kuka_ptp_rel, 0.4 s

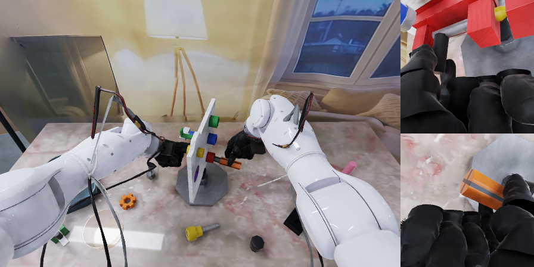R joints -33 -84 65 -32 -52 -1 64, 555 -110 115, -52 66 -55, -57 22 80, 20, tips -10 -133 178, -12 -169 181, -18 -134 104, -4 -136 98, 14 -135 95. L joints 28 -73 -10 -38 -82 40 -3, 618 28 118, 57 -82 -2, 2 3 -100, 13, tips 17 142 191, 14 165 179, 1 131 108, 14 131 99, 30 132 94. Camera 91 -13 720, 71 0 -71, 1 -100 0

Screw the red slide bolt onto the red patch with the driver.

R: PTP_REL {A1 -2.62, A2 1.82, A3 0.00, A4 -5.28, A5 -0.04, A6 1.19, A7 0.79}
R: GRIP(0.4)
L: PTP_REL {A1 -0.18, A2 -0.22, A3 0.18, A4 0.51, A5 -0.06, A6 -0.08, A7 -0.32}
L: GRIP(32.9)
L: SET_thumb({thumb_x -7.6, thumb_y -8.1, thumb_z 4.3})
L: SET_index({index_x -4.3, index_y 7.4, index_z 4.1})
